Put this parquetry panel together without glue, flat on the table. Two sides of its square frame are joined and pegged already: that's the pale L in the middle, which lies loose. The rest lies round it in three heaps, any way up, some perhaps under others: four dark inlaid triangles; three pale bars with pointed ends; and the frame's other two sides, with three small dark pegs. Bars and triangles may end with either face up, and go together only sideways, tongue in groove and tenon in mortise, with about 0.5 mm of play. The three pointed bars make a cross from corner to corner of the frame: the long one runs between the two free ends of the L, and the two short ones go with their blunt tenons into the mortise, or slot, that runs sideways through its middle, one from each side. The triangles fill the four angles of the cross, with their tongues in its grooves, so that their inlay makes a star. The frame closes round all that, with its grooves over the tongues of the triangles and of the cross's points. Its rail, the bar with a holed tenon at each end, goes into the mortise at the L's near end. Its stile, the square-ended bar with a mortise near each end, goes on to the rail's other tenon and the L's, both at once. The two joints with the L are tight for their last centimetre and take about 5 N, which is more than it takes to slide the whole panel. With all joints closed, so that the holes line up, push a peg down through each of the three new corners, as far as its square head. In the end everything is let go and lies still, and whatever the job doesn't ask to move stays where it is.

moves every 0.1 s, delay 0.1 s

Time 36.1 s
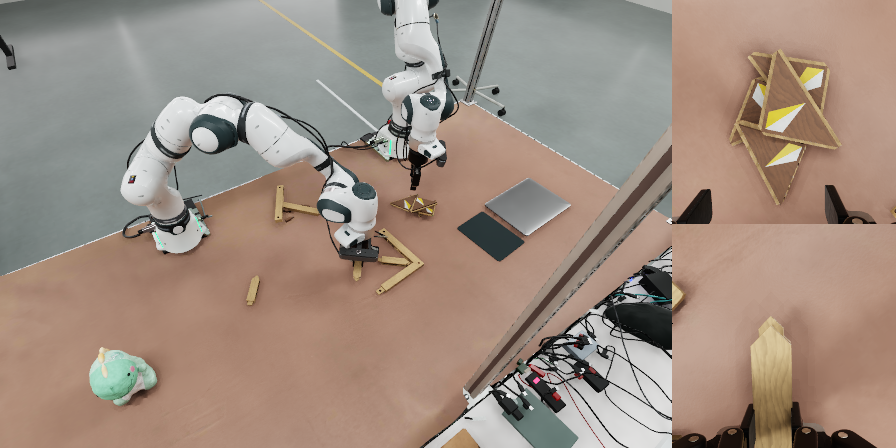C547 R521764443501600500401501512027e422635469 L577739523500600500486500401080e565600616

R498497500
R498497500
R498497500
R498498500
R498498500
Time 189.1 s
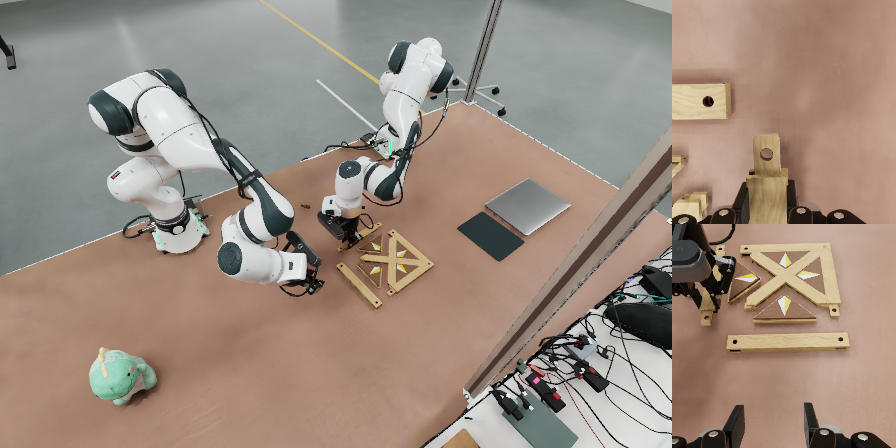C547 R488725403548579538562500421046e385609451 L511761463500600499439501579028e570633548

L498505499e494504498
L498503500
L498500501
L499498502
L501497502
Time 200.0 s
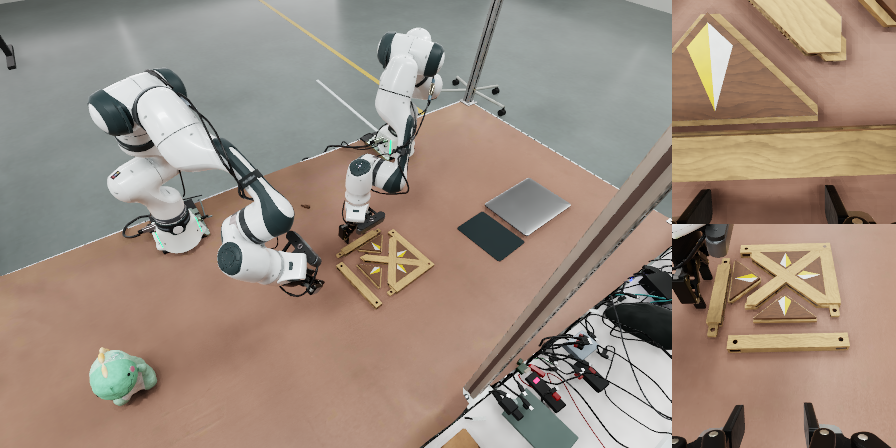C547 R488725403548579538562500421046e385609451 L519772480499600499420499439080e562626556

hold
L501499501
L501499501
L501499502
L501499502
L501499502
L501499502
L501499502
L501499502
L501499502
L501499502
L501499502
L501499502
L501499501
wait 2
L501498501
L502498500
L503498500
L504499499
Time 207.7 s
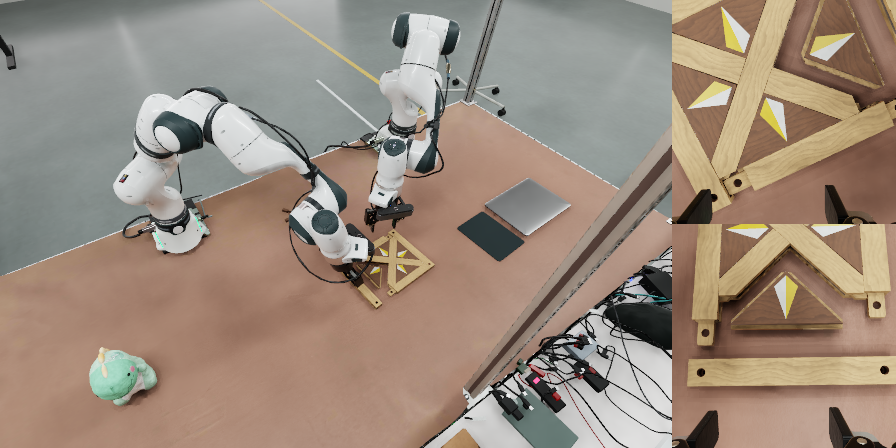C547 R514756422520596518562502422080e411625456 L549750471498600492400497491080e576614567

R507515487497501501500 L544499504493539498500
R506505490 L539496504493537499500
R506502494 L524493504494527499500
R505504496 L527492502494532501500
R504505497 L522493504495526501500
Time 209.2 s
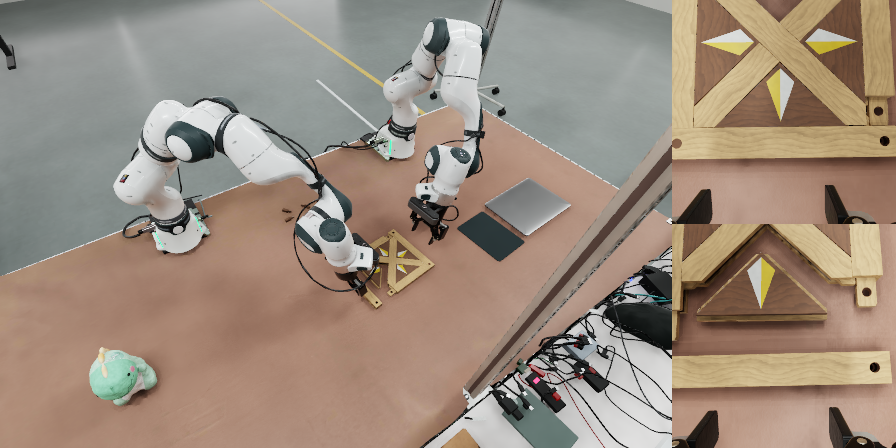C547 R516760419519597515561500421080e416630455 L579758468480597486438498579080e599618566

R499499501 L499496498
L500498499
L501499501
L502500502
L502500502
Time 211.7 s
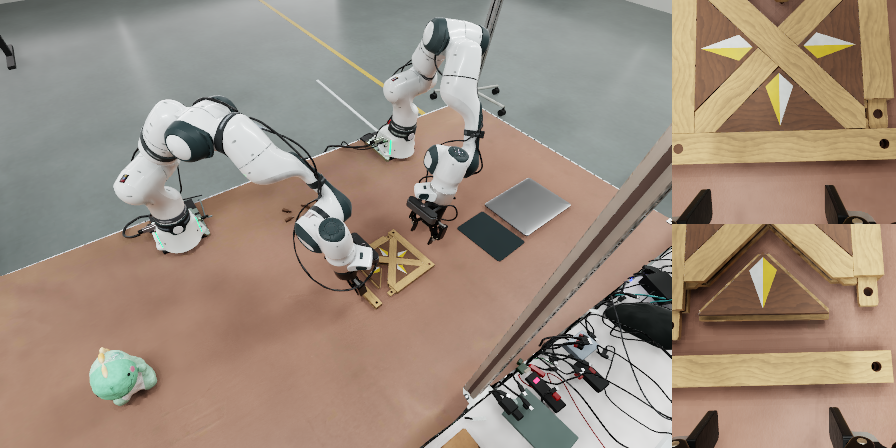C547 R515761419519597515561501421080e416630455 L579758468481597485439500579080e600618566

R503522499 L500528497
R505523498 L499529495
R505521498 L498527493
R506519498 L498524493
R507515498 L498519492
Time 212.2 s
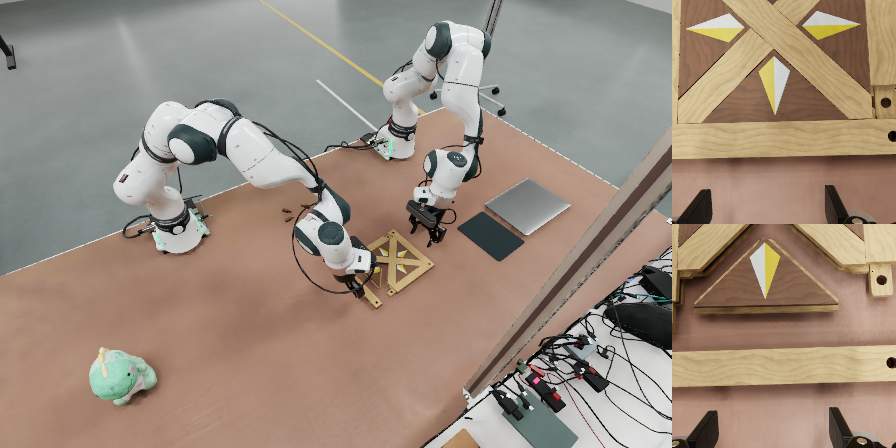C547 R514766419518597515561501421080e417631454 L580764470481597485439500579080e601621564

R507514498 L499517491
R508514498 L499517490
R507515498 L499517490
R507515498 L499518490
R508513498 L499516490
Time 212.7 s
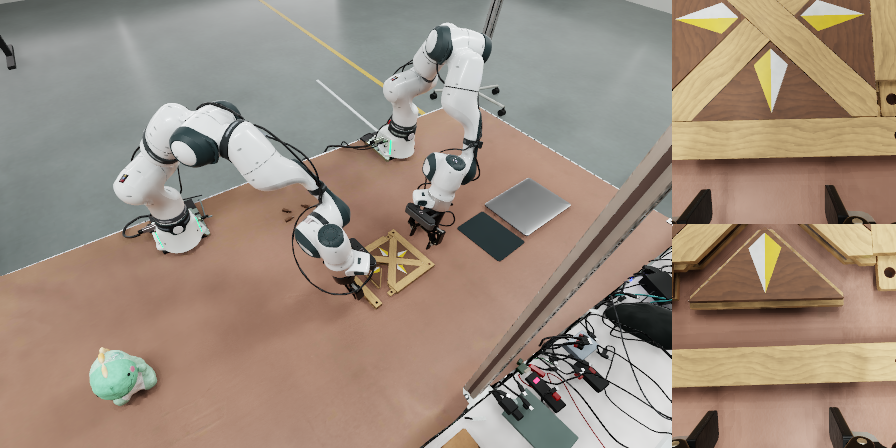C547 R513769419518597515561501421080e418633454 L579767470481597485439500579080e602622562

R508511498 L499513490
R509508498 L499511490
R509507498 L499510490
R509507498 L499510490
R509507498 L499510491
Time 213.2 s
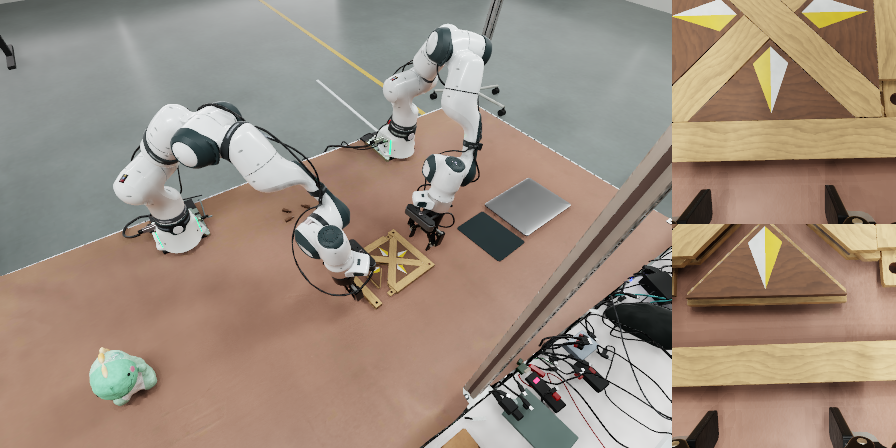C547 R513770419518597514561501421080e418634454 L579768470481597485439500579080e602624560

R509507498 L499509492
R507506499 L499507494
R505504499 L500504496
R503501500
L501498500
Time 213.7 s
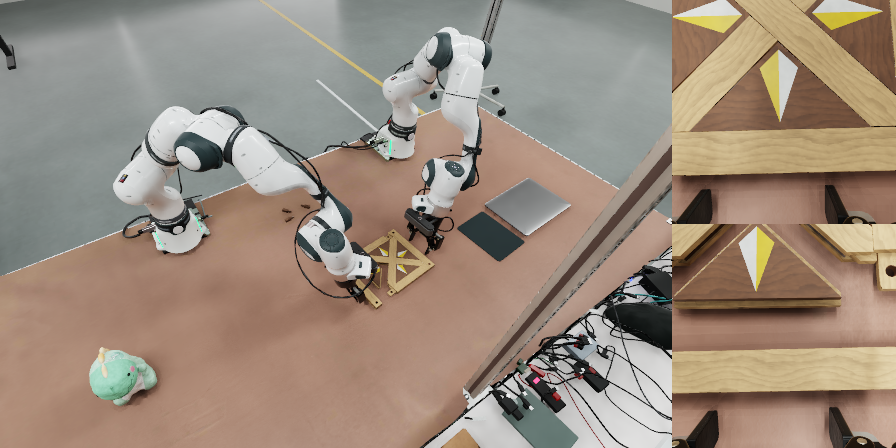C547 R515772419519597515561500421080e420636453 L579771467480597485439500579080e602626558

R500497501 L501497502
R499497501 L500497502
R498498501 L500497503
R497498501 L500497503
R497498501 L500497503
R497498501 L500497503
R497498501 L500497503
R497498501 L500497503
R497498501 L500498503
R497498501 L500499503
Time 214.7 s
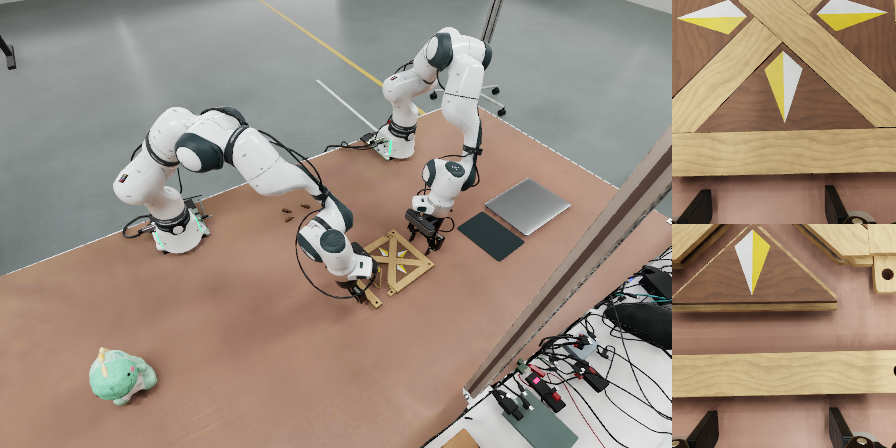C547 R516772419519597515561500421080e420636453 L579771467481597485439500579080e602626558

R497498501 L500500503
R497499501 L500500502
R498499501
R498500501
hold
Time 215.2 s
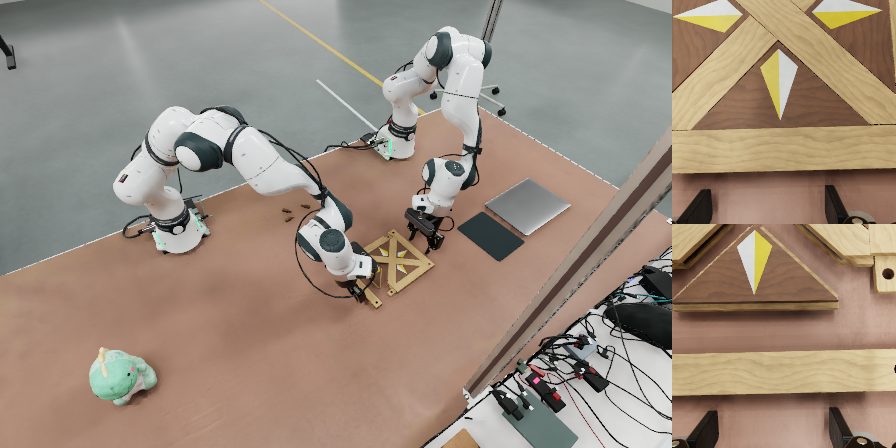C547 R515771419519597515561500421080e420636453 L579771468481597485439500579080e602625559

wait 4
R501500501
R502500501
R503500502
R504501502
R505501503
R506501504
R508501504
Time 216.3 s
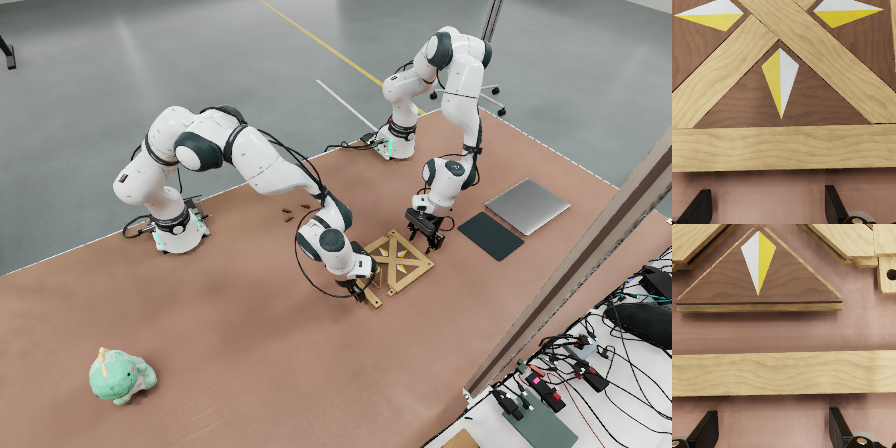C547 R515771420519597516562501421080e420635453 L579771468481597485439500579080e602625559

R510501504
R511501504
R512502504
R513502504 L499500500
R514503504 L498500500
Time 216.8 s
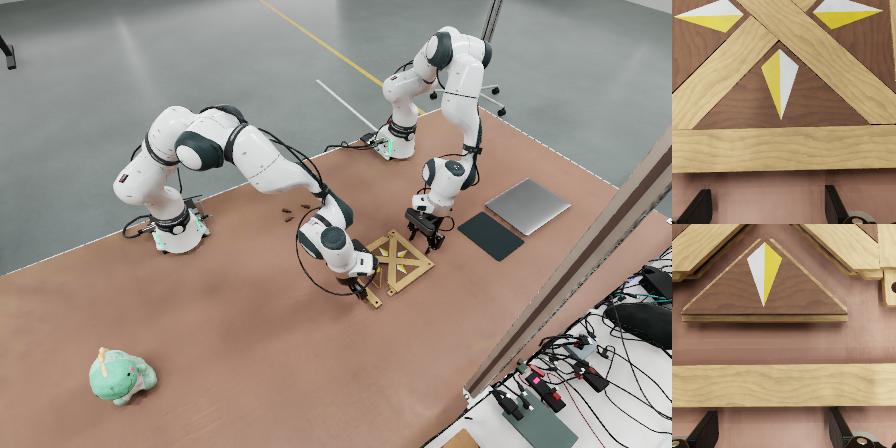C547 R517771422519597516563500422080e420635454 L579771468481597485439500579080e602625559

R514504503 L497500500
R514505503 L497500500
R514506502499503501500 L496501500
R514507502499503501500 L495501501
R512508501 L493501501
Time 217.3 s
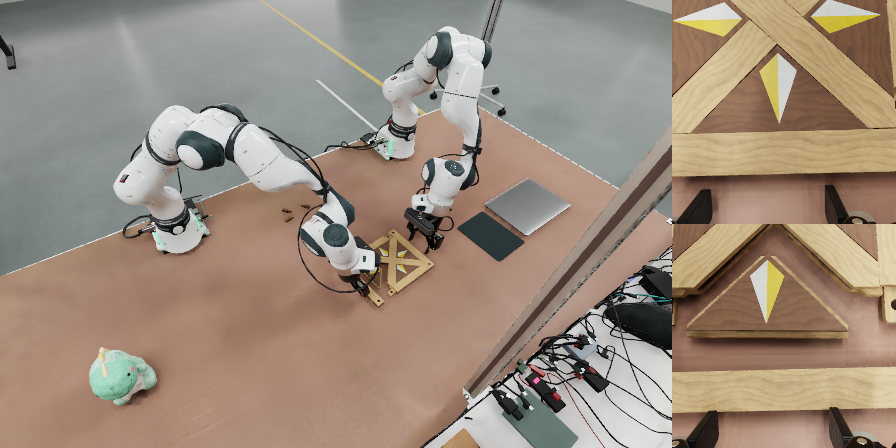C547 R519769424520597516562500422080e420635455 L578770467481597485439500579080e602625559

R511509500 L491501501
R510510499 L490501501
R509510498 L489502501
R509510498 L491502500
R508510497 L492502500
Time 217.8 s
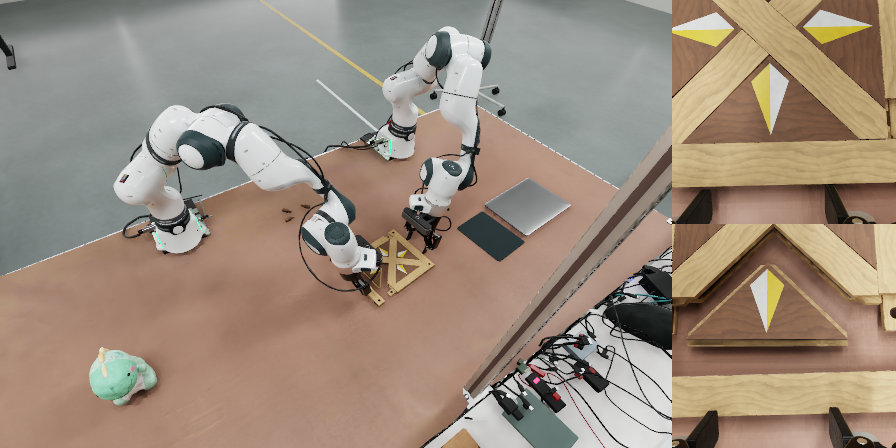C547 R520769424520597516562500421080e420636455 L575770468480597485439499579080e601625558

R507510497 L494502500
R504510497 L495502500
R502510497 L495502500
R500511497 L495502500
R499511497 L496502500
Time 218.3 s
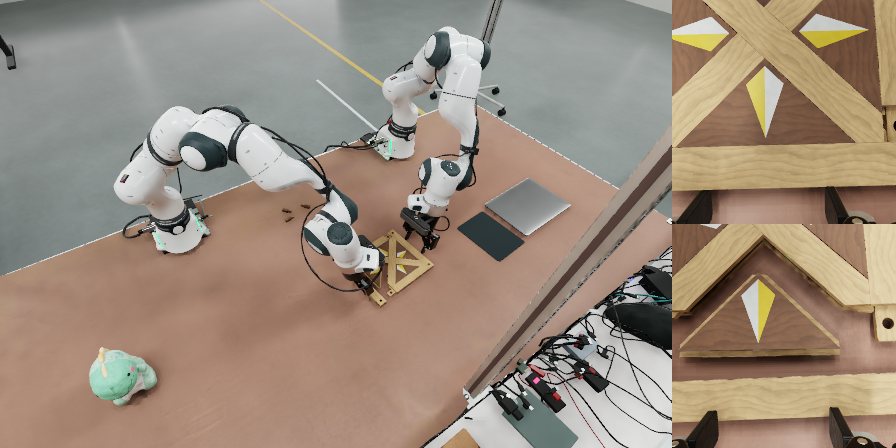C547 R522769424521596516561500421081e421637455 L575770468480597485439499579080e601625558

R499511497 L496501500
R499510497 L497501500
R499510497 L498501500
R499510497
R499511497
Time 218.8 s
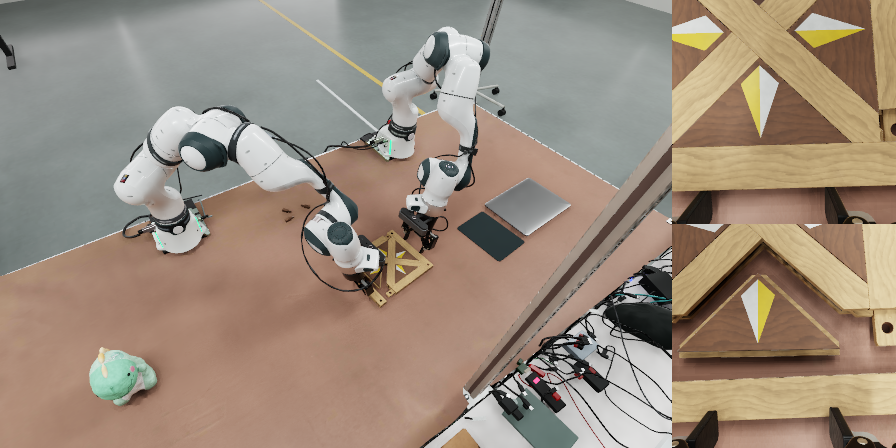C547 R522769424521596516561500421081e421637455 L573771468480597486439499579080e600625558

R499511497
R499510497
R499511497
R499511497
R499510497
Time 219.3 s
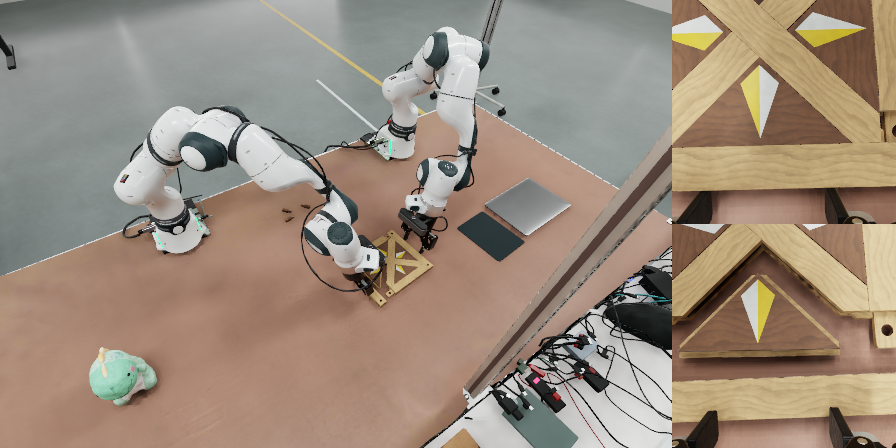C547 R522769424521596516561500421081e421637455 L574771468481597485439500579080e599625558

R499510497
R499511497
R499511497
R499511497
R499510497
R499511497
R499504498
R499498500
R496496497
R492494495
R489495491
R486496490
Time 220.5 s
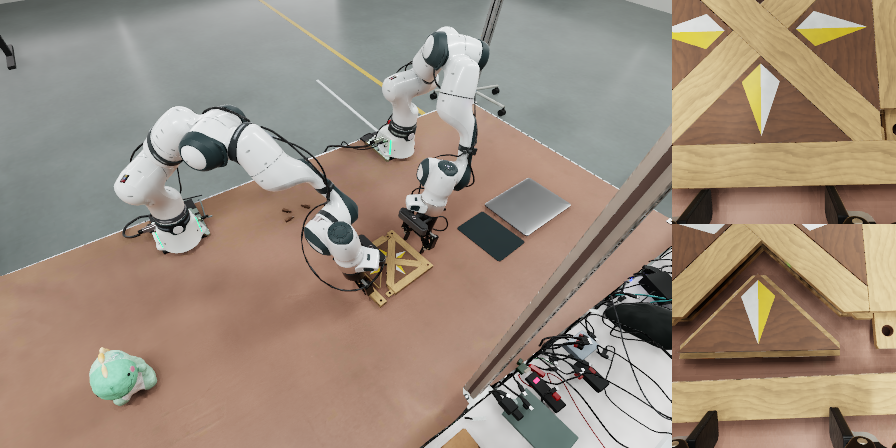C547 R522769424520597516560500420080e421637455 L574771468481597485439500579080e599625558

R486497491
R488499493
R490501495
R491501496
R492503496
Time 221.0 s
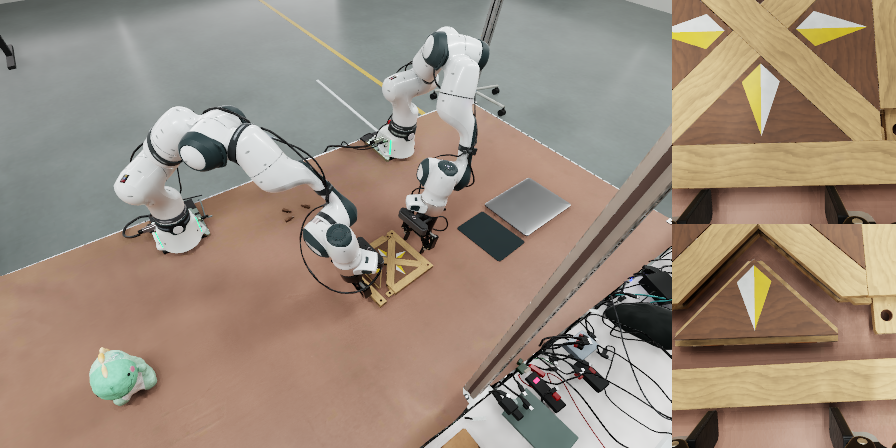C547 R520770423519597516560501420080e421637455 L574771468481597485439500579080e599625558

R492504496
R493502496
R494499496
R496497496499498499500
R496496496499498499500
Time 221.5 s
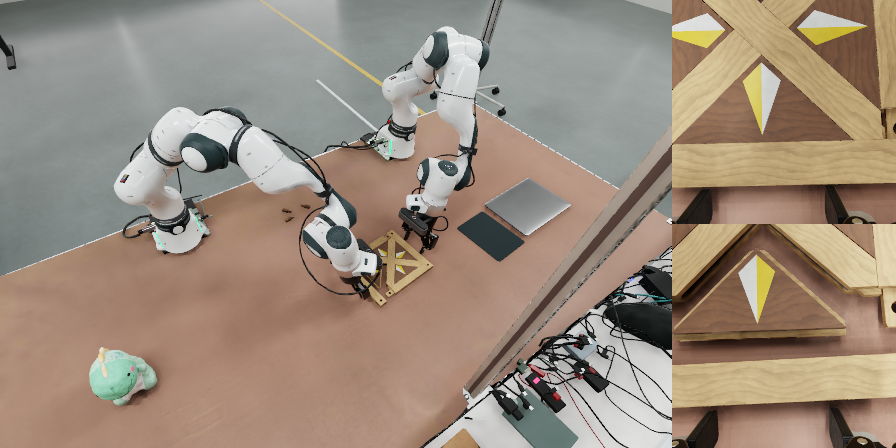C547 R519772423518597516560502420080e422638455 L574771468481597485439500579080e599625558

R496496496499498499500
R496496496499498499500
R496496496
R496496498
R497496500
R497496502
R498496503
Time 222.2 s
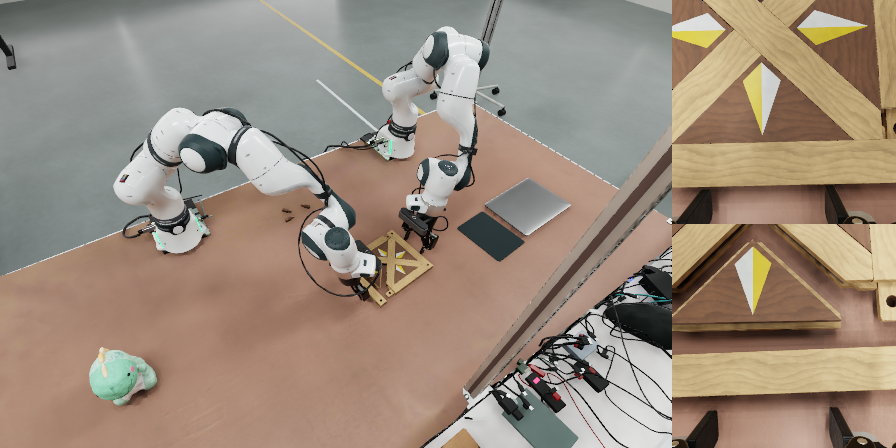C547 R518772421519597515561501421080e421637454 L574771468481597485439500579080e599625558

R499497502
R499498501
hold
hold
hold
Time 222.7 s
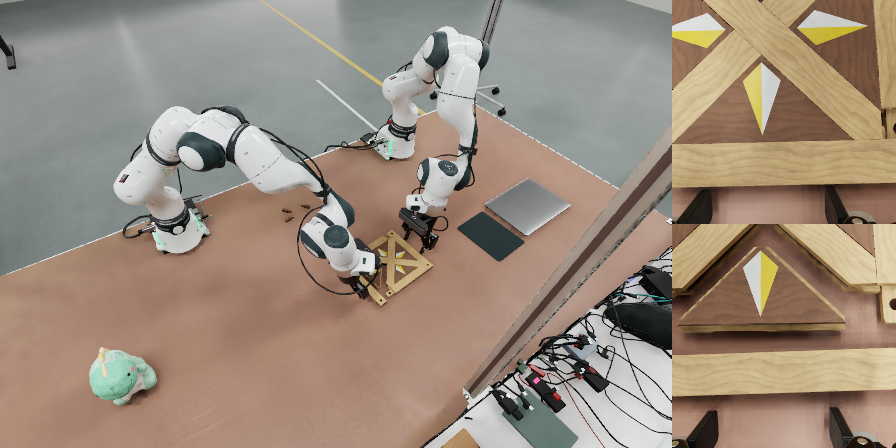C547 R518771422519597516561501421080e420636454 L574771468481597485439500579080e599625558

hold
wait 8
R503490497499500500460
R505480496499500500460
R515478485500500500460
R524479476500501500460
